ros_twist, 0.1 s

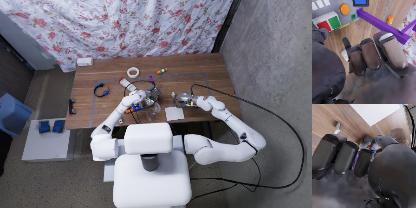R 392 -187 158, -10 33 -94, -96 -27 0, 0, tips -37 -152 228, -39 -159 232, -20 -140 138, -1 -142 133, 16 -149 128. L 521 -40 86, 28 18 -94, 79 -59 13, 32, tips -85 141 213, -86 188 218, -43 152 124, -25 150 119, -8 162 112. Camera -192 -21 1305, 47 -1 -88, -6 -100 -1

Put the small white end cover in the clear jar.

right_twist: {linear: {x: -0.011, y: -0.015, z: -0.019}, angular: {x: -0.09, y: 0.02, z: 0.03}}
right_gripper: {position: 0.000}
right_thumb: {thumb_x: 0.000, thumb_y: 0.000, thumb_z: 0.000}
right_index: {index_x: 0.000, index_y: 0.000, index_z: 0.000}
right_middle: {middle_x: 0.000, middle_y: 0.000, middle_z: 0.000}
right_ring: {ring_x: 0.000, ring_y: 0.000, ring_z: 0.000}
right_little: {little_x: 0.000, little_y: 0.000, little_z: 0.000}
left_twist: {linear: {x: 0.038, y: -0.119, z: -0.010}, angular: {x: 0.17, y: -0.08, z: -0.41}}
left_gripper: {position: 0.031}
left_thumb: {thumb_x: 0.000, thumb_y: 0.000, thumb_z: 0.000}
left_index: {index_x: 0.000, index_y: 0.000, index_z: 0.000}
left_middle: {middle_x: 0.000, middle_y: 0.000, middle_z: 0.000}
left_ring: {ring_x: 0.000, ring_y: 0.000, ring_z: 0.000}
left_little: {little_x: 0.000, little_y: 0.000, little_z: 0.000}
